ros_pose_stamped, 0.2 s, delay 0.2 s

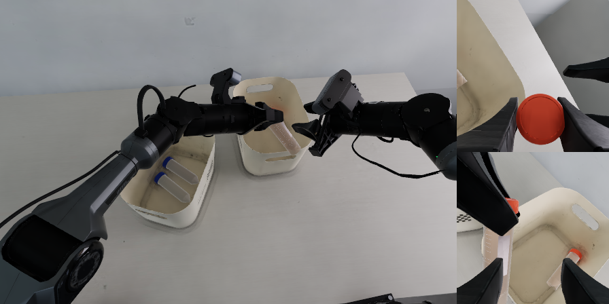R 384 -223 260, 61 49 -62, 71 -68 16, 49. L 406 -157 251, 19 -90 -40, -56 -43 71, 34. Camera 46 -1 733, 51 -9 -85, -18 -98 0
right_pose: {position: {x: 0.3837, y: -0.2229, z: 0.2598}, orientation: {x: -0.814, y: -0.385, z: -0.421, w: 0.103}}
right_gripper: {position: 0.0494}
left_pose: {position: {x: 0.4057, y: -0.1566, z: 0.2512}, orientation: {x: 0.812, y: -0.200, z: 0.239, w: 0.494}}
left_gripper: {position: 0.0339}

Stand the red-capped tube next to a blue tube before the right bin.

right_pose: {position: {x: 0.4054, y: -0.2336, z: 0.2482}, orientation: {x: -0.818, y: -0.435, z: -0.369, w: 0.072}}
right_gripper: {position: 0.0361}
left_pose: {position: {x: 0.3413, y: -0.1585, z: 0.2213}, orientation: {x: 0.800, y: -0.347, z: 0.267, w: 0.410}}
left_gripper: {position: 0.0000}
